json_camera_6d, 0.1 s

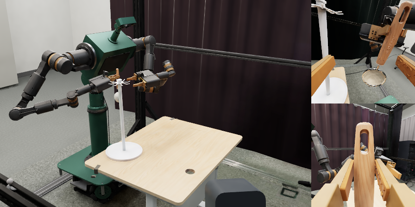R -226 -158 1778, 85 -41 34, 47 29 -83, 22. L -137 -124 1787, -85 22 -48, -52 -49 70, 71. Camera 857, 0 -94 -34
{"right": {"position": [-0.226, -0.158, 1.778], "rotation": [-0.242, -0.867, -0.436, 0.469, 0.289, -0.835], "gripper": 0.022}, "left": {"position": [-0.137, -0.124, 1.787], "rotation": [0.081, -0.843, -0.531, -0.523, -0.490, 0.698], "gripper": 0.071}}

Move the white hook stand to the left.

{"right": {"position": [-0.226, -0.157, 1.778], "rotation": [-0.242, -0.867, -0.435, 0.470, 0.288, -0.835], "gripper": 0.000}, "left": {"position": [-0.137, -0.124, 1.787], "rotation": [0.080, -0.842, -0.533, -0.524, -0.490, 0.696], "gripper": 0.072}}
